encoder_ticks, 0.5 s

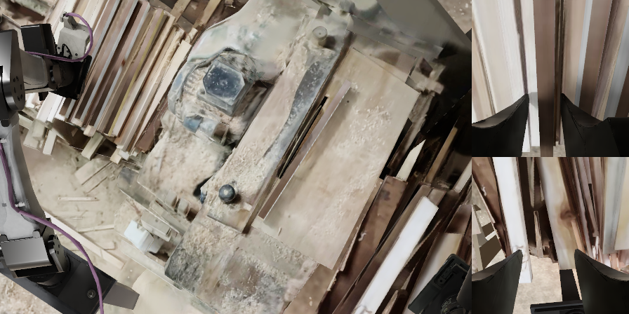R joints 12 69 65 -55 9 16, 266 -273 514, 51 -6 -86, -11 -99 0, 55. L joints 39 140 66 12 11 26, 350 567 177, 48 13 -87, 18 -98 -5, 33. Camera 73 -29 1392, 25 15 -96, 52 -86 0
2182,2839,2783,1419,2152,2227,55,2490,3640,2803,2181,2177,2344,33

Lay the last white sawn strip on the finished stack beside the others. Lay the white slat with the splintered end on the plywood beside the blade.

2215,2863,2767,1449,2159,2250,55,2473,3481,2773,2108,2180,2335,34
